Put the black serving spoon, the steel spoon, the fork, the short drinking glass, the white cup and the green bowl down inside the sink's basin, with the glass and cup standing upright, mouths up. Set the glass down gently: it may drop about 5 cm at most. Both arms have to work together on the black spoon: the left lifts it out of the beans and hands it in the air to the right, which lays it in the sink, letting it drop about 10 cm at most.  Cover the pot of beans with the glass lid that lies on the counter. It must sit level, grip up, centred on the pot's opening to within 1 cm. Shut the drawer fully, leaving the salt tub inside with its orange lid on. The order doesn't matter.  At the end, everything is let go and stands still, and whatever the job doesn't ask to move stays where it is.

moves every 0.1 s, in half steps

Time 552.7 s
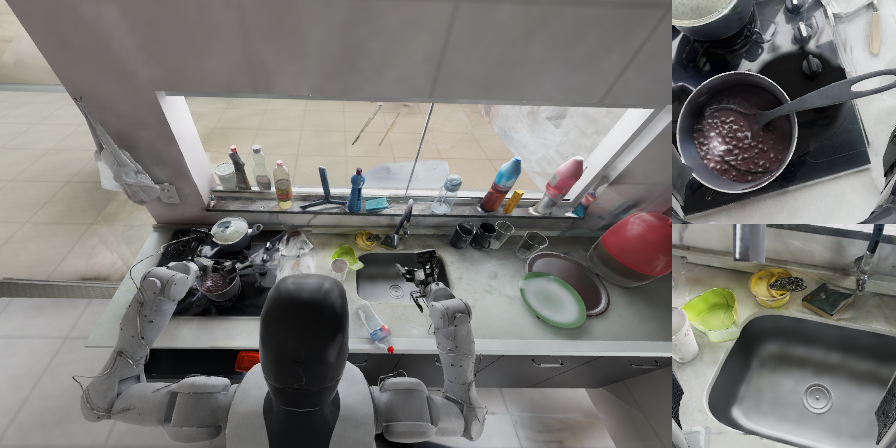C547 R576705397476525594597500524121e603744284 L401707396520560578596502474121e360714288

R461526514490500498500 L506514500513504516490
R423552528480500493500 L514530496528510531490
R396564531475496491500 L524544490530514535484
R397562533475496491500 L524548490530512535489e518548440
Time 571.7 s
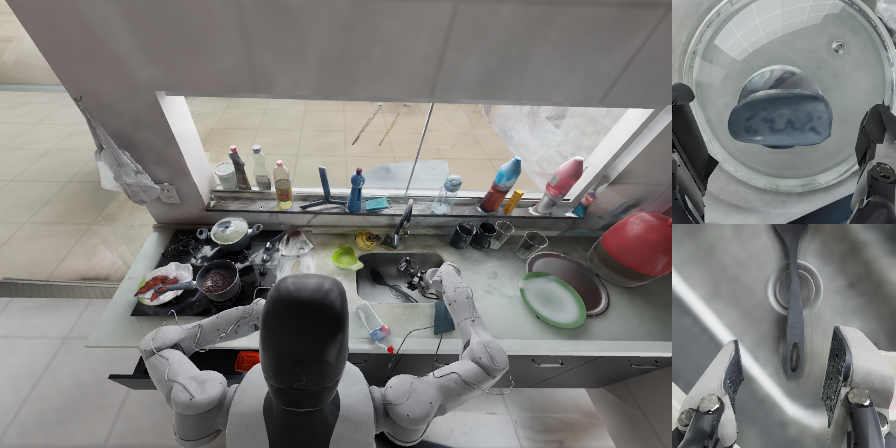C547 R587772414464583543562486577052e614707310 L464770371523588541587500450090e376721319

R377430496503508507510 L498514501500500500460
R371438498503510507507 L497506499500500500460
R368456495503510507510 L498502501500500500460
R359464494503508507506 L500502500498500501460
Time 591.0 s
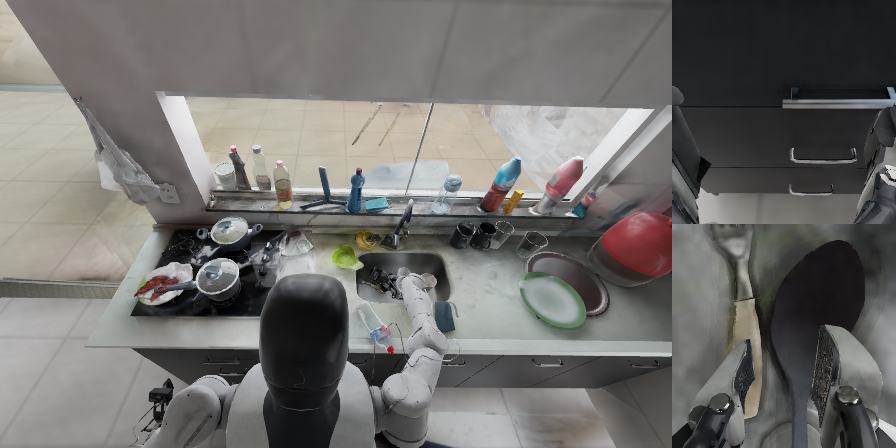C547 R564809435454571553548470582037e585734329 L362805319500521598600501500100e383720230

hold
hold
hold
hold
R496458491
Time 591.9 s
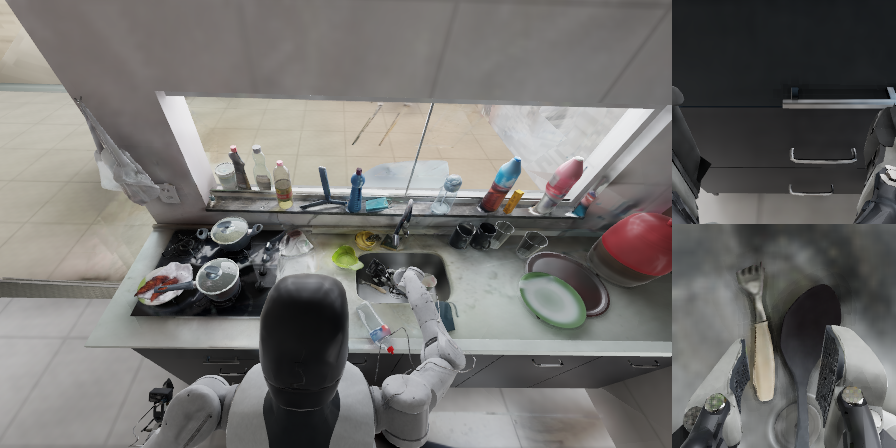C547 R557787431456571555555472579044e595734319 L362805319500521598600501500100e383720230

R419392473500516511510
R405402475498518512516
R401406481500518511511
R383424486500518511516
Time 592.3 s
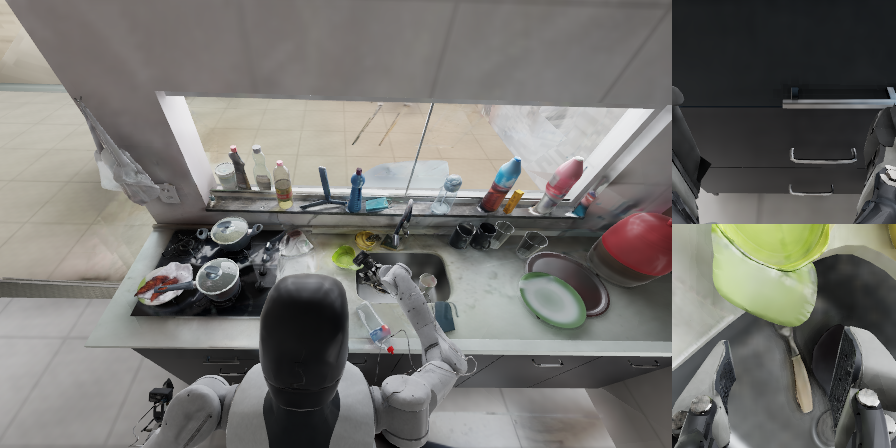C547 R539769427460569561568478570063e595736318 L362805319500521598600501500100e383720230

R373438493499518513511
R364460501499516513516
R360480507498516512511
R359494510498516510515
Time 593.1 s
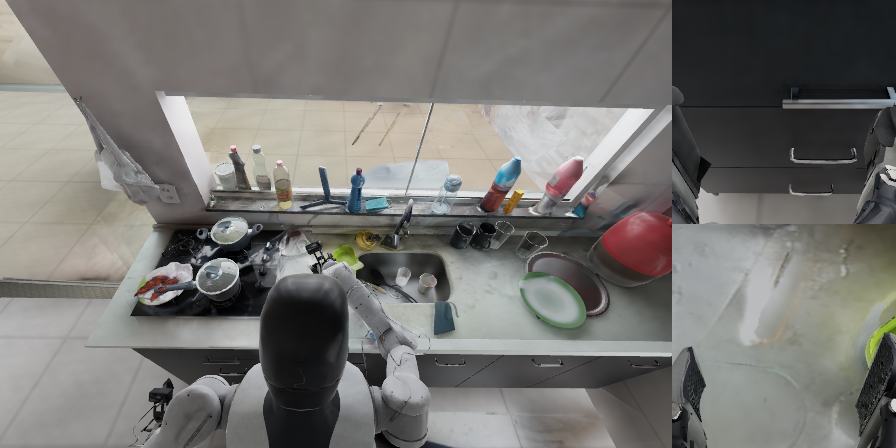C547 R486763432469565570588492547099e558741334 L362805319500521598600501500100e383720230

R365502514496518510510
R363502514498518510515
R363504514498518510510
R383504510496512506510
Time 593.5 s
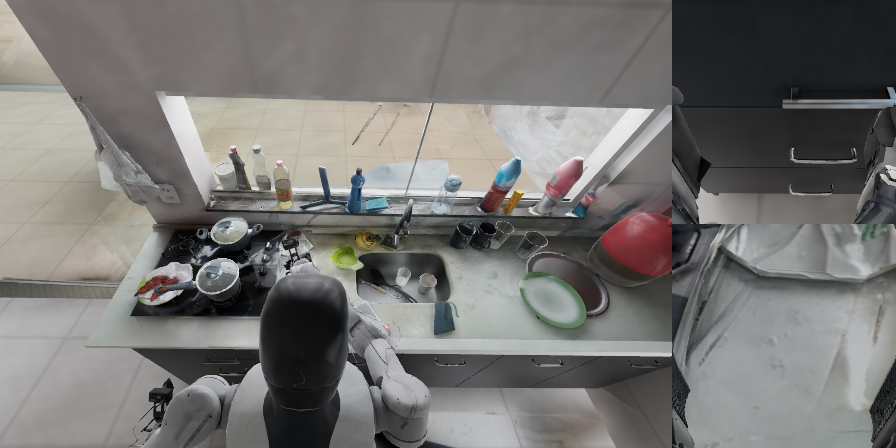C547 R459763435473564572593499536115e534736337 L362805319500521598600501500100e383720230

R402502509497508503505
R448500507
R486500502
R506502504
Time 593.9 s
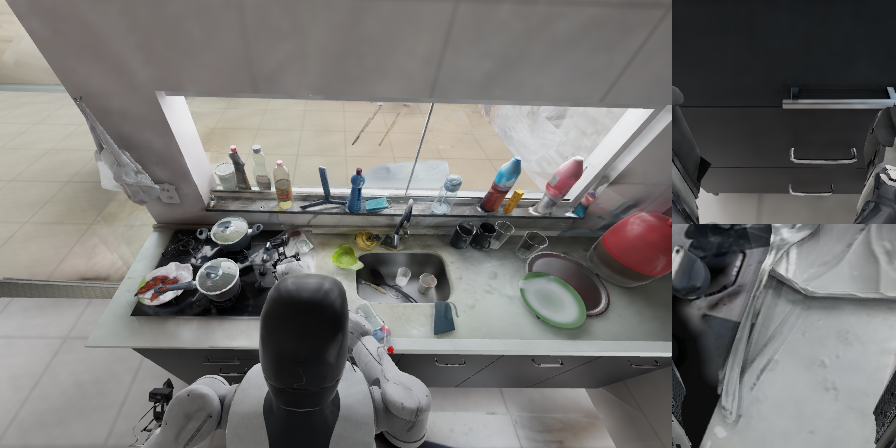C547 R449764436475564573594500533119e522729337 L362805319500521598600501500100e383720230

R503500503
hold
hold
hold
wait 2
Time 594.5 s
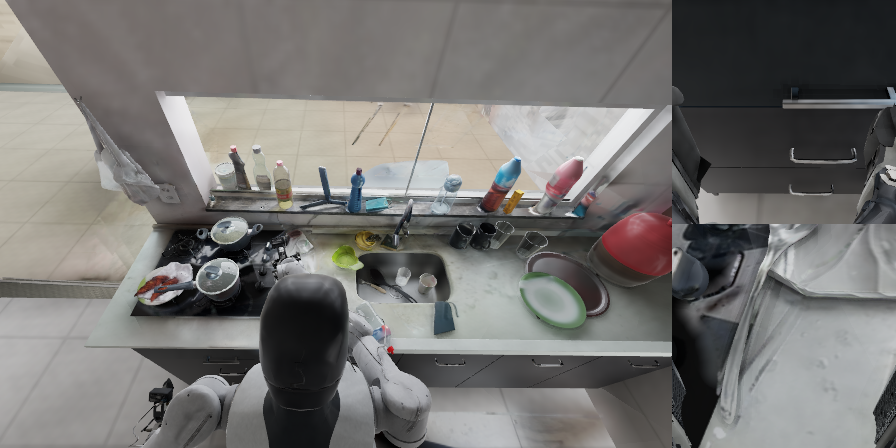C547 R449764436475564572594500533119e522729337 L362805319500521598600501500100e383720230

R481526495500494500469
R459552491500488500469
R467566490497492499479
R488562497497498499495
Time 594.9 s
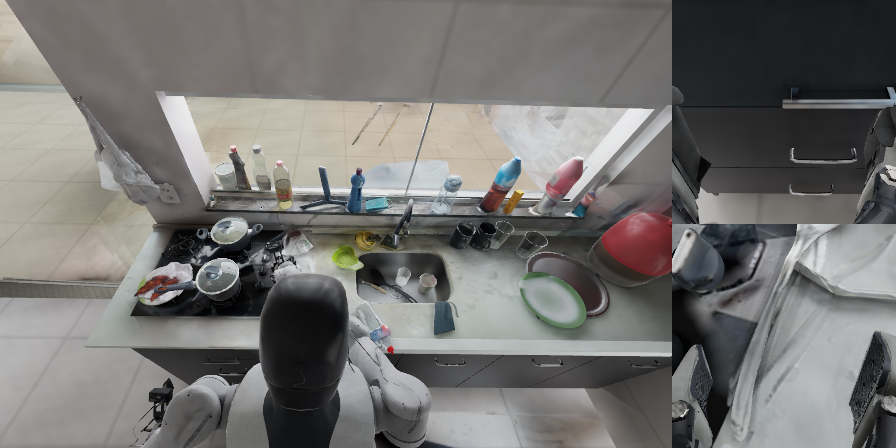C547 R444772436471563572593500537088e518729335 L362805319500521598600501500100e383720230

R499546498
R498536496
R496518495498498501460
R498508494498498501460
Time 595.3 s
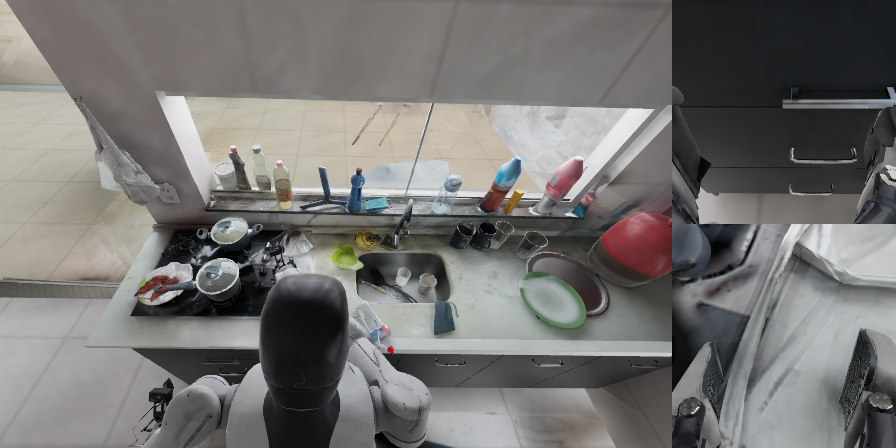C547 R444777436471564571593500537066e516728334 L362805319500521598600501500100e383720230

R498502496500500500460
R498504496500500500460
R498504496500500500460
R497504497500498500470
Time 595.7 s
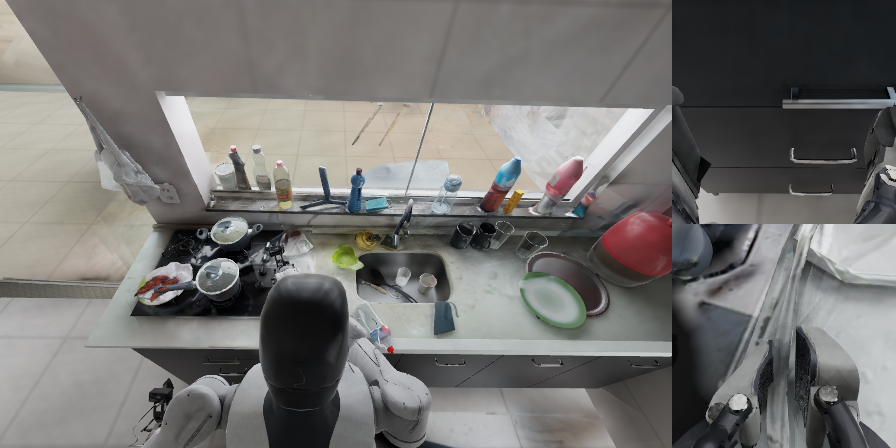C547 R444777436471564571593500538008e517729334 L362805319500521598600501500100e383720230

R499502498500498500487
hold
hold
hold
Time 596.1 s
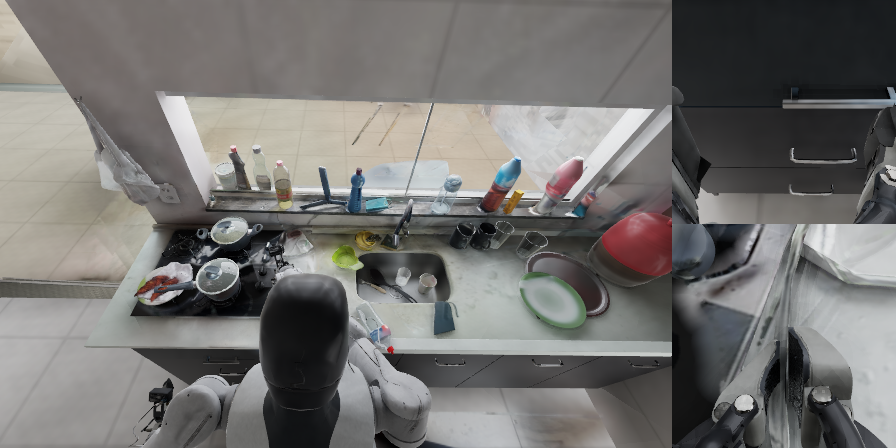C547 R444777436470564571593501538004e518729334 L362805319500521598600501500100e383720230

R506478498
R510452493
R519420490e553504523
R523404484e562500528
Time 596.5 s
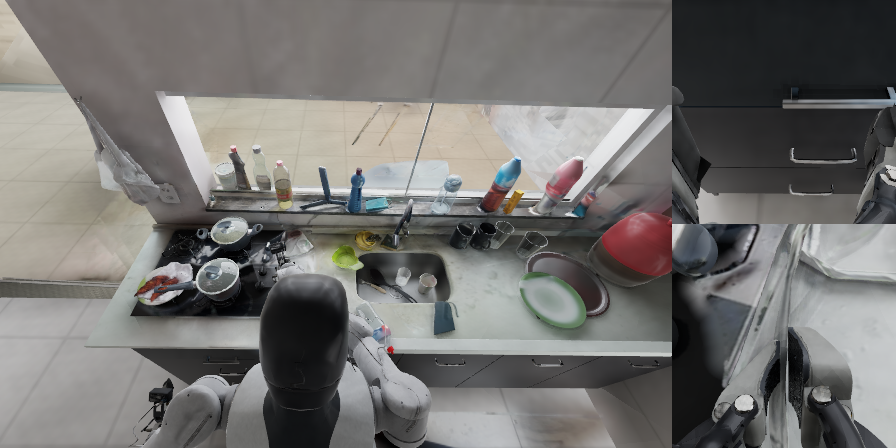C547 R448768433471566570593501537004e523731336 L362805319500521598600501500100e383720230

R515432494506498498496
R498468501
R496492500
R498492501
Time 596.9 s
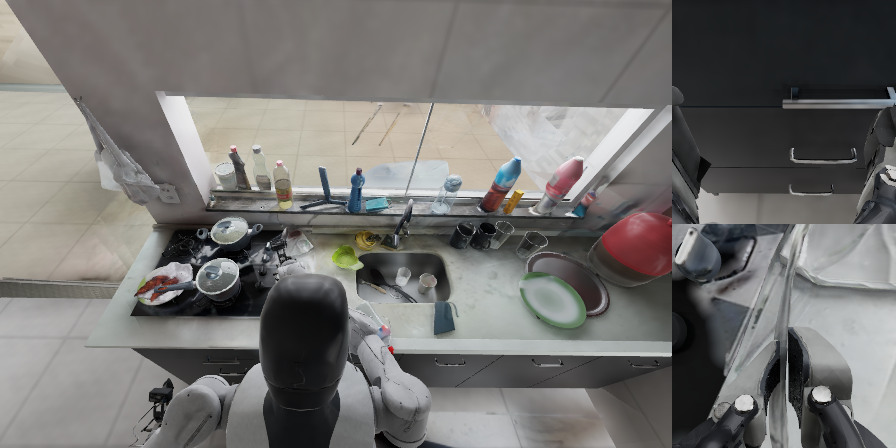C547 R449763433471565571593500538004e527730338 L362805319500521598600501500100e383720230

R496492502
R496492502
R498494501
hold
hold
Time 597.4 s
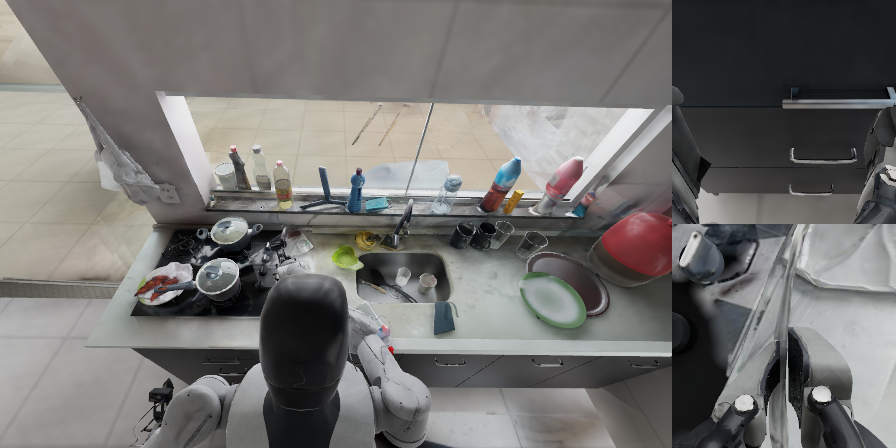C547 R448762433471564571593500538004e529731339 L362805319500521598600501500100e383720230

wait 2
R531500496501496497496
R562500491500490496496
R590506488501486493496
R600506484501486491496
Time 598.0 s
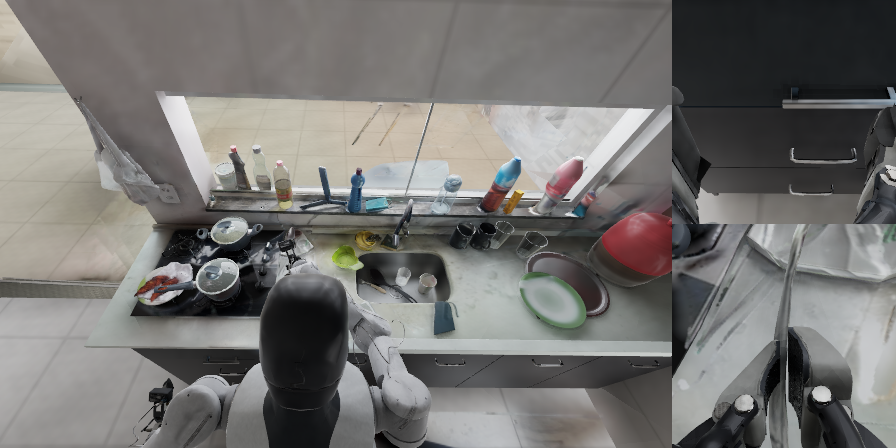C547 R462761431468565569590496544004e542735339 L362805319500521598600501500100e383720230

R604506480501484491496
R604504480501484491496
R608504483501486491496
R607500485501486493496
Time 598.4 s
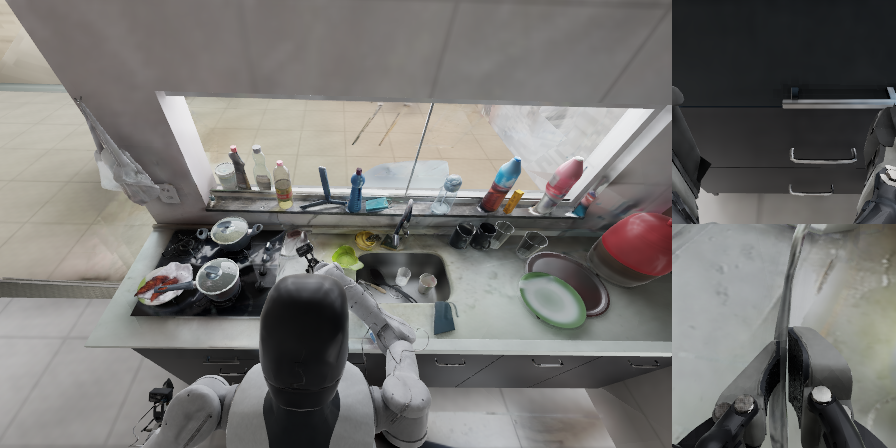C547 R482762427465566566583489555004e562738336 L362805319500521598600501500100e383720230

R609500485500486494496
R609500485499486492496
R597500487500490494496
R582500489501494497496
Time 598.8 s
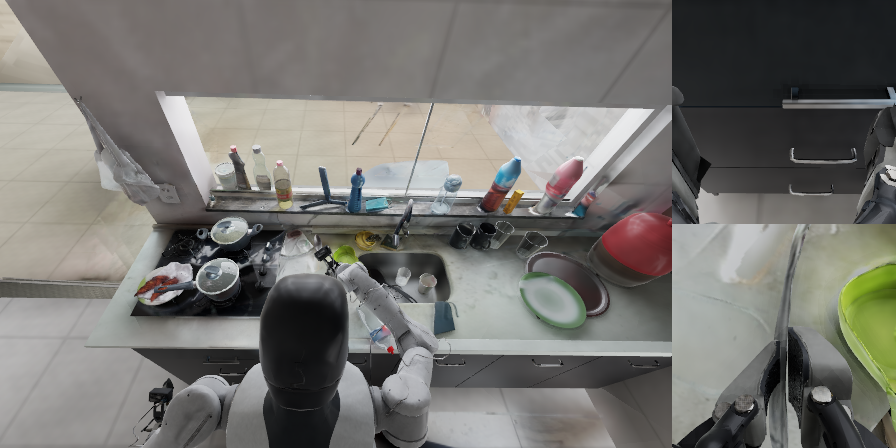C547 R502762424462568563577485562004e578738331 L362805319500521598600501500100e383720230

R545500494e527508478
R516500497e504510490
hold
hold
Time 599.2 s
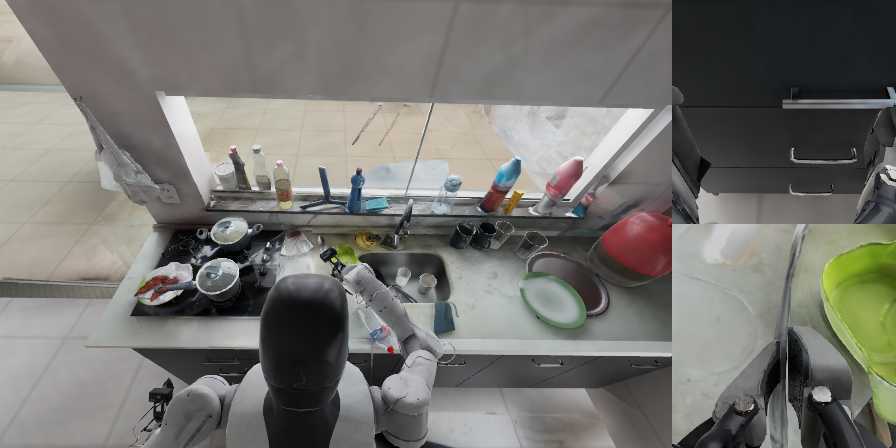C547 R506763424462568563576485563004e581738328 L362805319500521598600501500100e383720230

hold
hold
hold
hold
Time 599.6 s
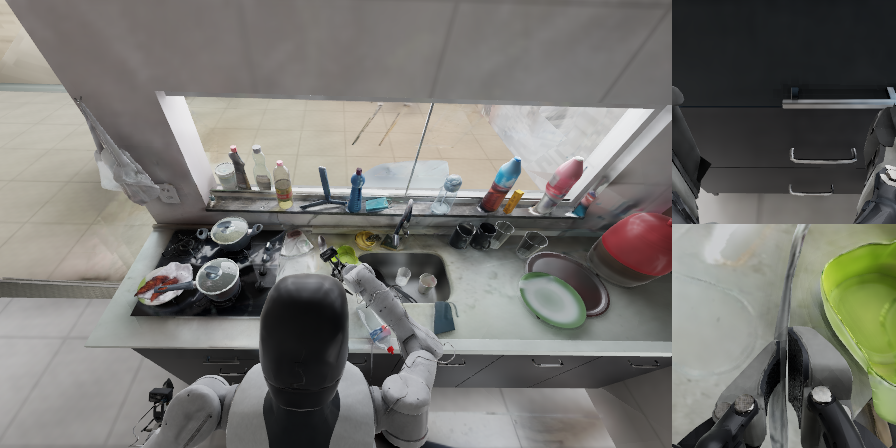C547 R506762424462568563576485563004e582738328 L362805319500521598600501500100e383720230

R538498497502494495497
R575496492504488490497
R615494495506486484497
R622492492506482484497
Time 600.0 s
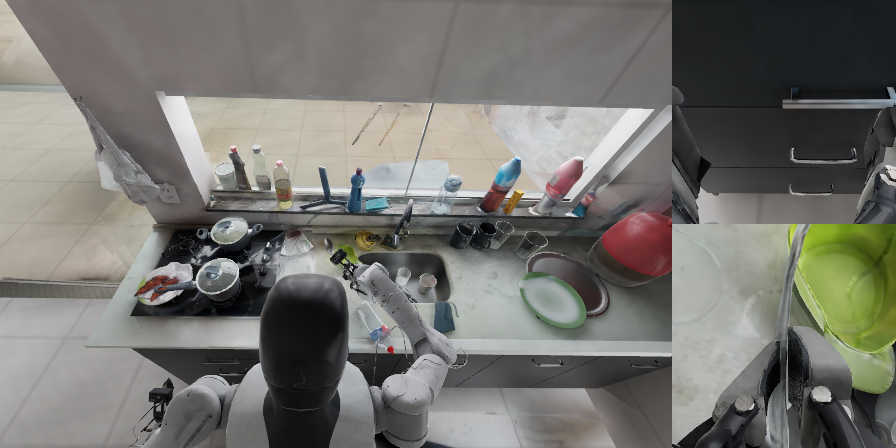C547 R521762422461569560567477570004e592735323 L362805319500521598600501500100e383720230

R629492491508482484497
R629494491508482484497
R628496489506482482497
R629494491506484482497
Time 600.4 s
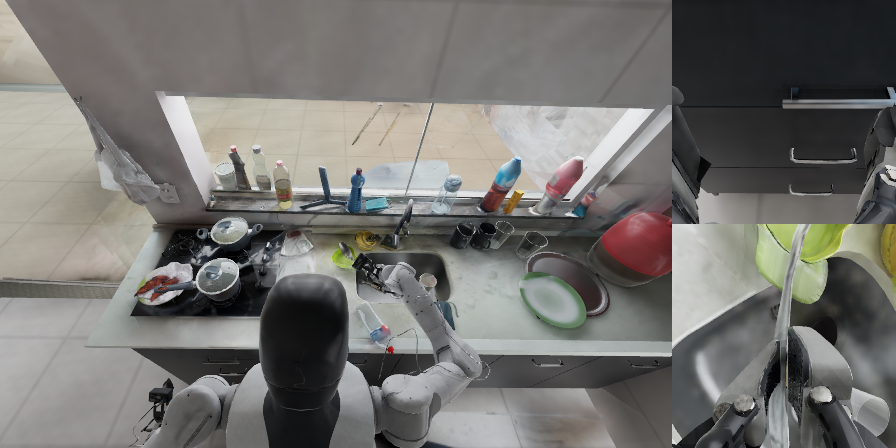C547 R545760419460571558552466578004e605727313 L362805319500521598600501500100e383720230

R631494492506484484497e541470454
R631494492506484484497e535470459
R631500490506482484497
R631502490507482482497
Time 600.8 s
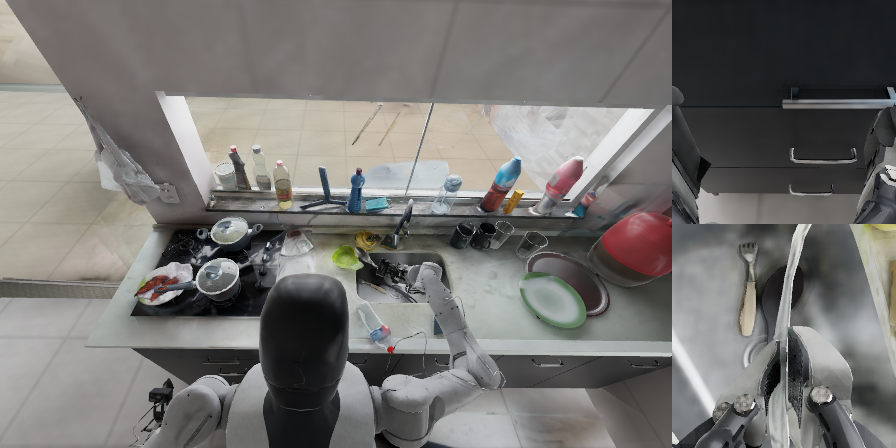C547 R570759417459572556534456583004e611721306 L362805319500521598600501500100e383720230

R614538493499480483497
R594566495494476485497
R549598499484476492497
R525612498475478493497
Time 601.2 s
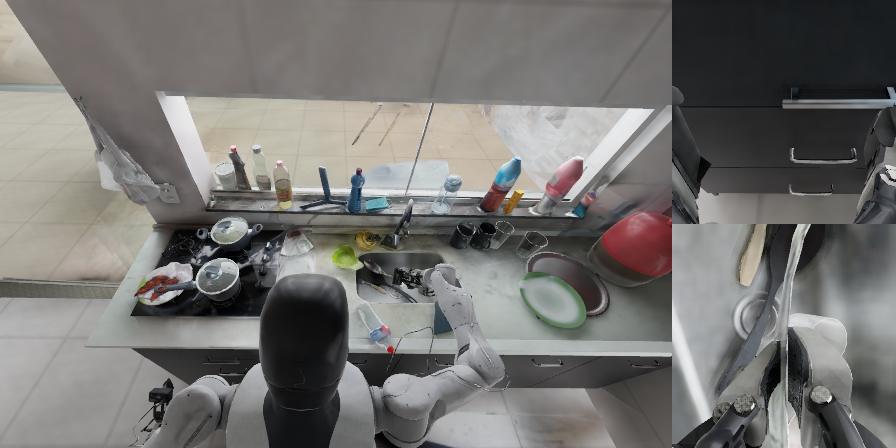C547 R583774416456578543515459590003e611715310 L362805319500521598600501500100e383720230

R503616503475480493497
R494614507478480494497
R493604505483488496497
R500596504488494497497
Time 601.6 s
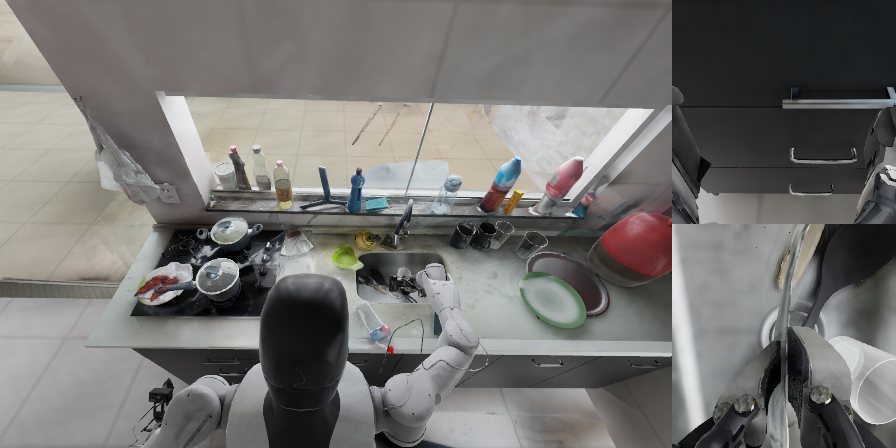C547 R581796417453584527503471596003e601716325 L362805319500521598600501500100e383720230

R504570500495498498497
R507552495
R506532498e485500515
R504526498e485498515
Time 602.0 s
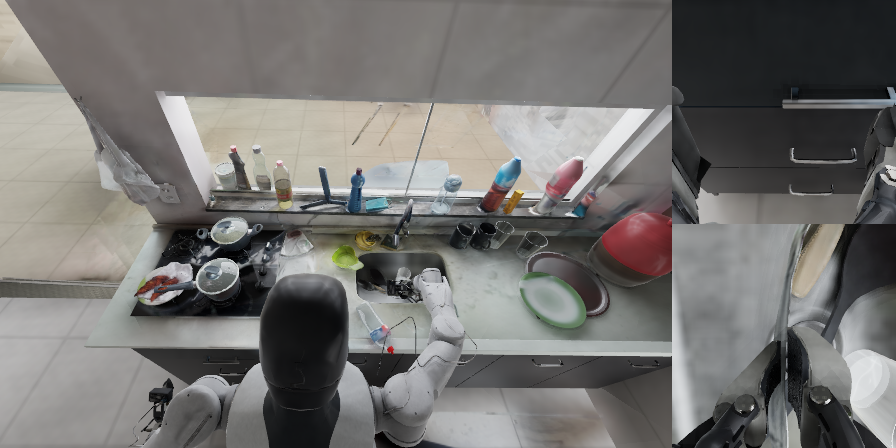C547 R581805417453584526503472596003e595719330 L362805319500521598600501500100e383720230

R509514496498498496527
R509508496499500498527
R509506496499500498520
R507506497499500498505
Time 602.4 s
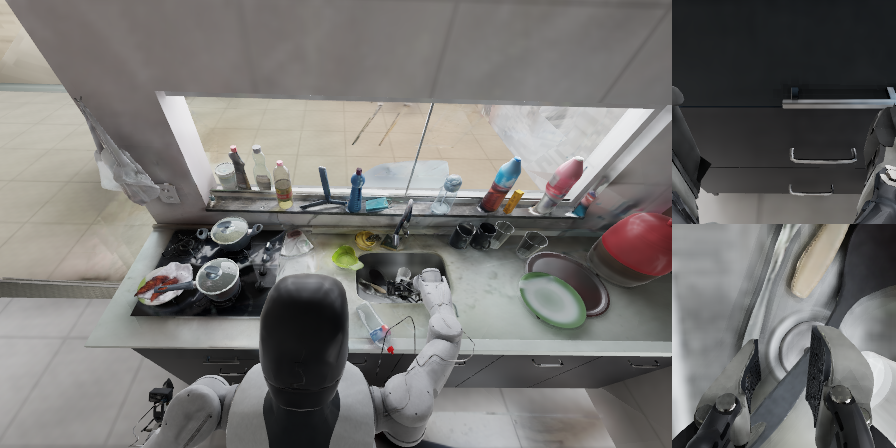C547 R581805417453585525502472596028e594719331 L362805319500521598600501500100e383720230

R507506497
R507504497
R507504497
R506504498
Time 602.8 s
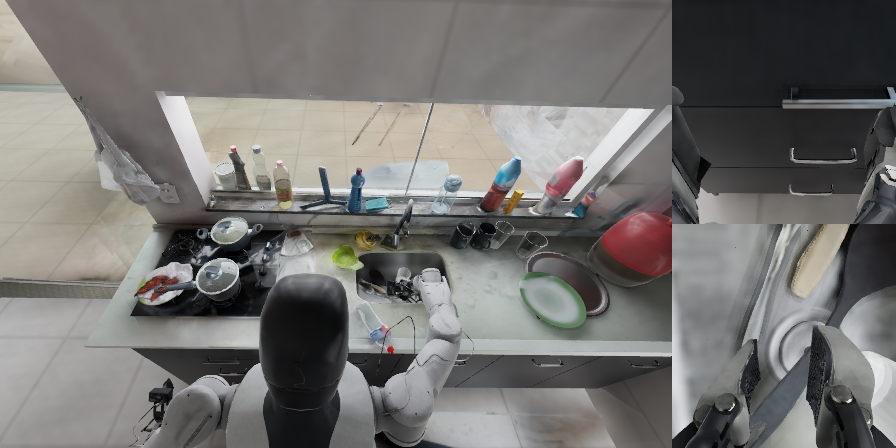C547 R581806417453585525502472596029e594719331 L362805319500521598600501500100e383720230

R506504498
R505502496
R505502496
R505502496
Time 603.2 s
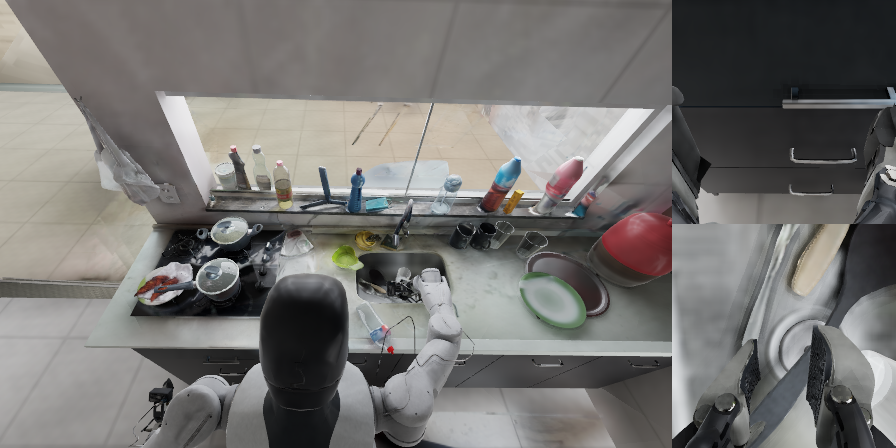C547 R581806417454585525501472596029e595718330 L362805319500521598600501500100e383720230

R505502496
R505502496
R505502496
R505502496
R505502496
R501464493
R499426487
R487400499500512506500
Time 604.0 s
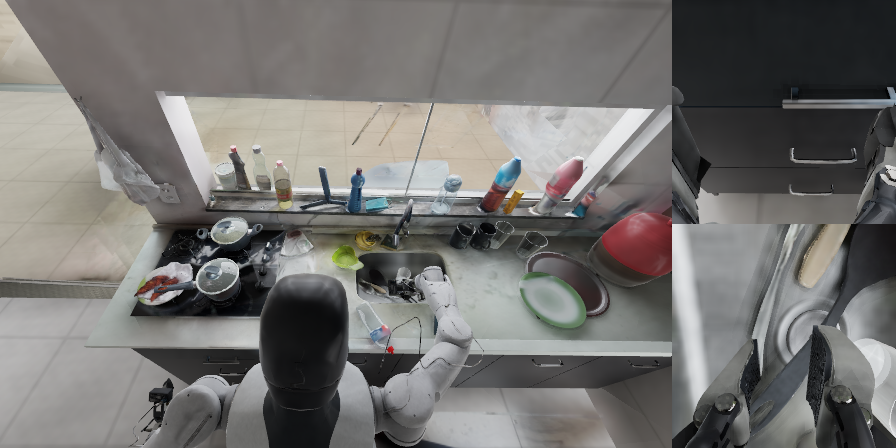C547 R582798414455586524504475597029e600715326 L362805319500521598600501500100e383720230

R466392517505520511500
R451404527507530517500
R449420533505538517500
R447430533504542520500
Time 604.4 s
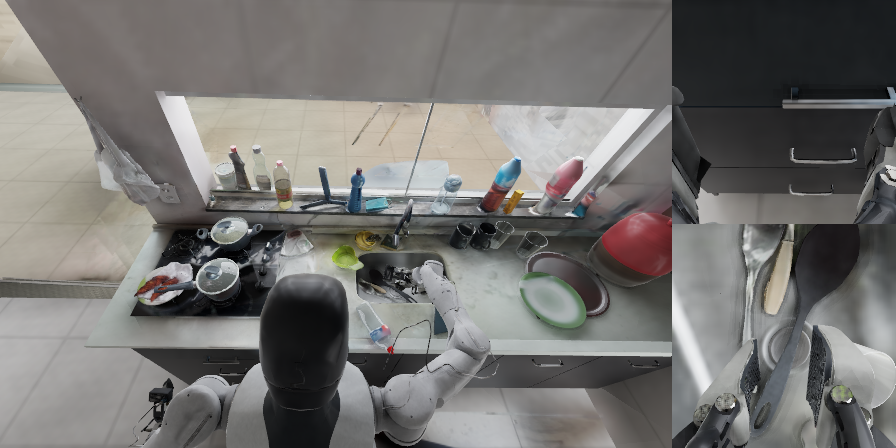C547 R574781420454580538531474592029e607711320 L362805319500521598600501500100e383720230

R447432533502542521500e512480488
R447432533501540519505e508480494
R447434533503540516505
R441440536503540518500
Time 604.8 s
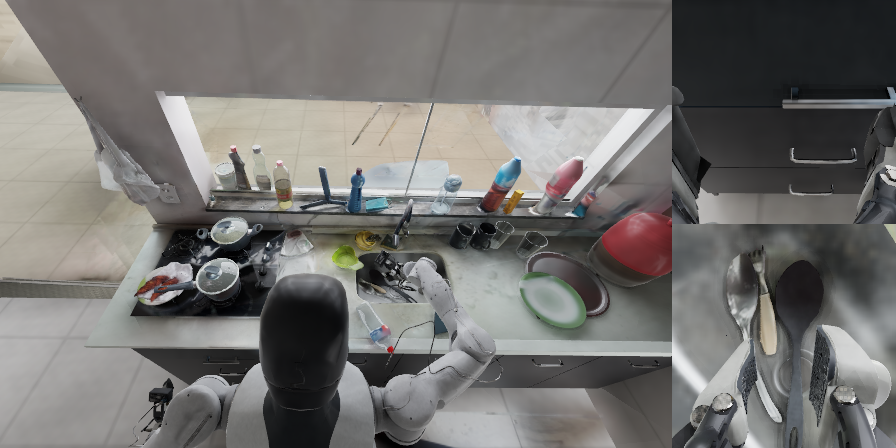C547 R564770427459575553561480576033e608708319 L362805319500521598600501500100e383720230

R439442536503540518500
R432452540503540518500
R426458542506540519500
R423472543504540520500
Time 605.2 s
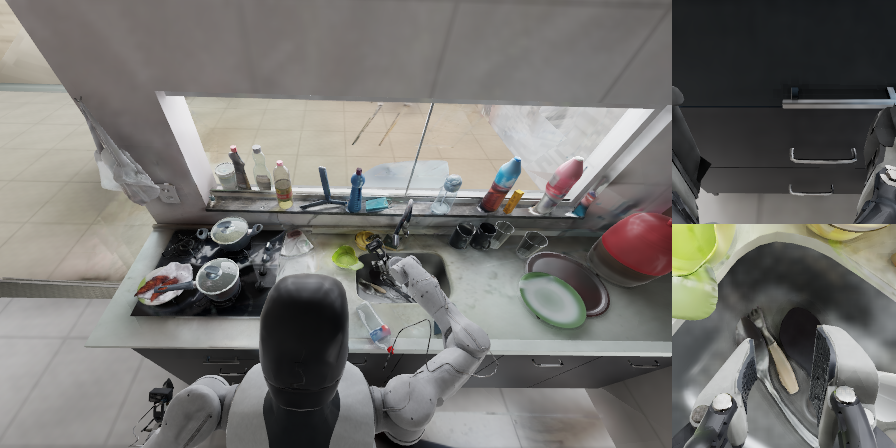C547 R553762435469569566585488552033e605710323 L362805319500521598600501500100e383720230

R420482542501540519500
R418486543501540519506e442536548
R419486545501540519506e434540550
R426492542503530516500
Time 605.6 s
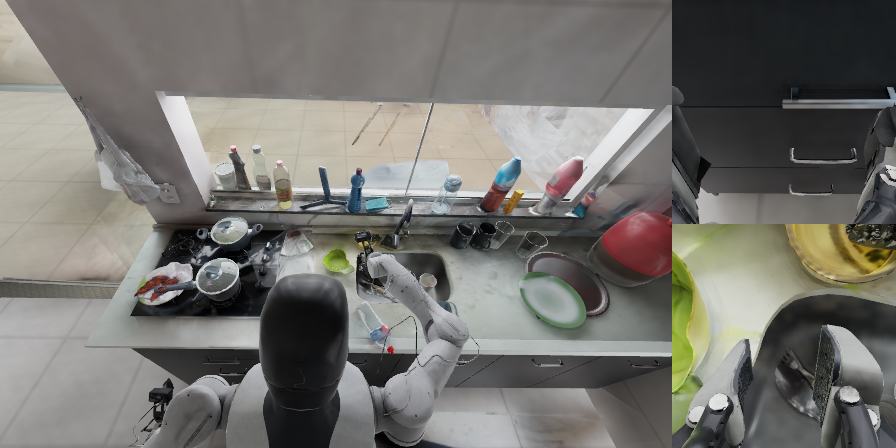C547 R538760444482565574597498525038e594715332 L362805319500521598600501500100e383720230

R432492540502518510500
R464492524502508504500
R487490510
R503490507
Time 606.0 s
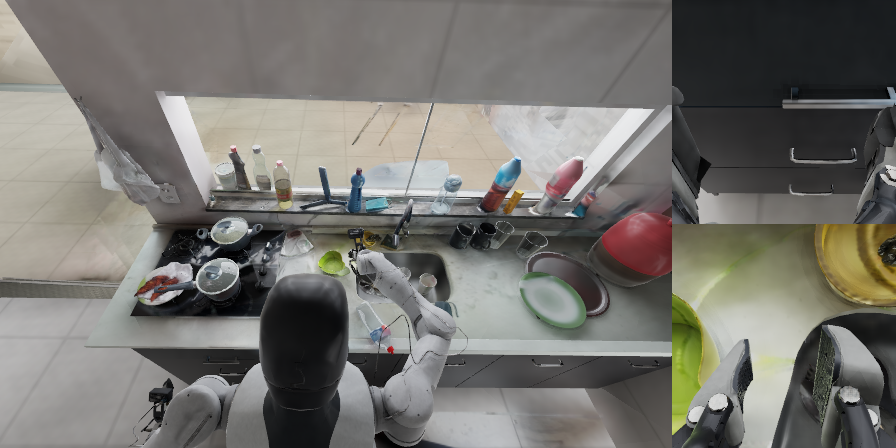C547 R532760448484565575598501520039e588717336 L362805319500521598600501500100e383720230

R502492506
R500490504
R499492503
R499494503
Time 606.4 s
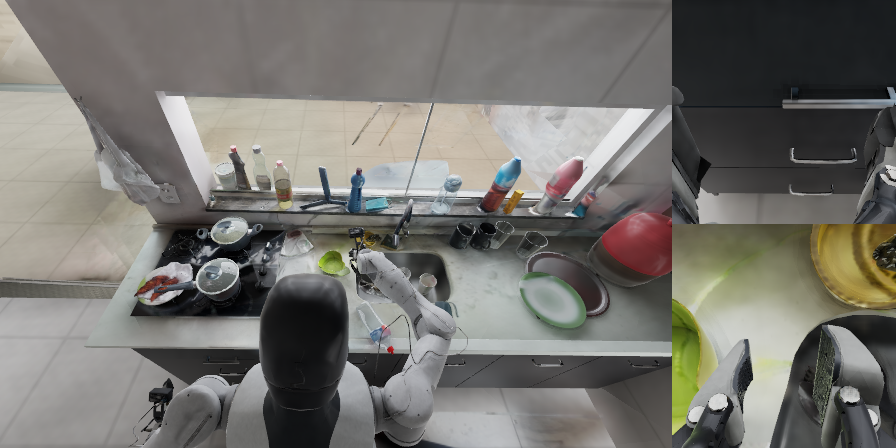C547 R532759448485564575598501520039e587716337 L362805319500521598600501500100e383720230

hold
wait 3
R469502487486496497500
R440502475474492494500
R421498473471488493500
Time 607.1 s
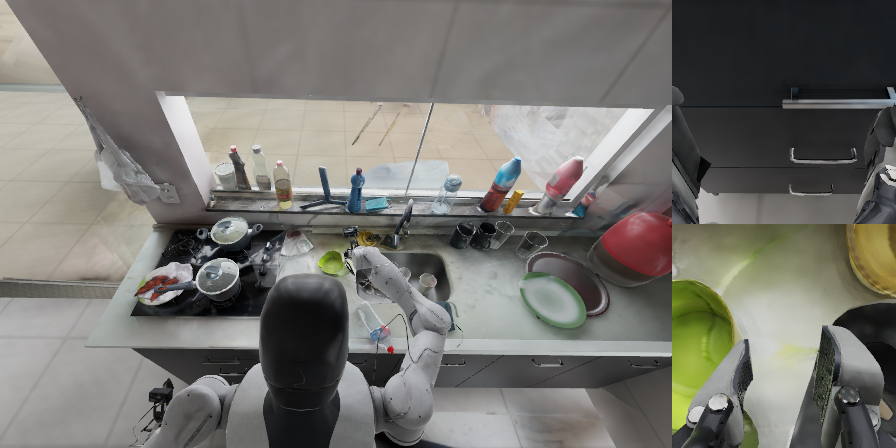C547 R524759445483573566597501523039e582714340 L362805319500521598600501500100e383720230

R428504474470488491500
R451538486480492493500
R470570500490496496500
R493582499494500496500
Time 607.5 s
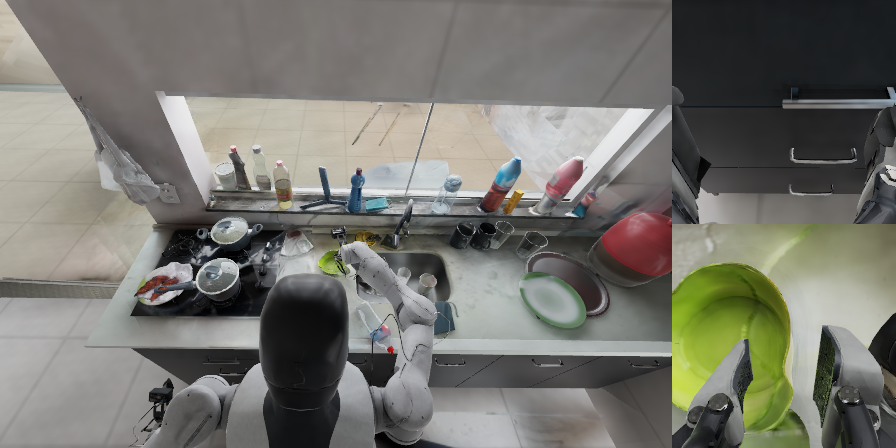C547 R515766443483581556596501528039e573713345 L362805319500521598600501500100e383720230

R498570496
R501550497
R500540496
R500524496498500501461
